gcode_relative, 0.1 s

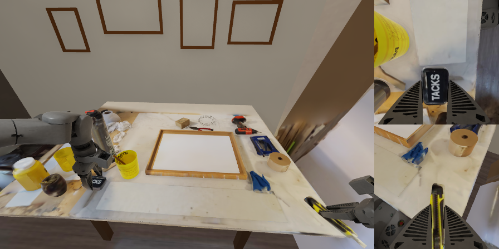R 362 -521 61, 43 22 -88, 44 -90 -1, 28. L 499 444 69, 7 17 -98, -99 13 -5, 60. Base. Camera 54 26 661, 84 -1 -54, -1 -100 0

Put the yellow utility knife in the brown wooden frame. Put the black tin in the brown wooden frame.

T1 G91 G1 X5.4 Y4.5 Z0.7 A0.0 B0.0 C0.0 S0.0
T2 G91 G1 X-2.4 Y-6.1 Z0.3 A-0.1 B-0.1 C0.0 S19.4
